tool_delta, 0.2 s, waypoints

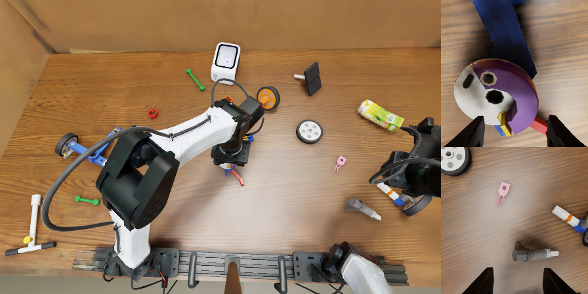R 350 520 149, 9 94 32, 96 1 -28, 38. L -1 699 243, 0 100 -5, 98 -1 -20, 44. Camera 748, -4 92 38, 100 5 0

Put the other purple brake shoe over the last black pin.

R500500500500500500501 L511507473495507500499
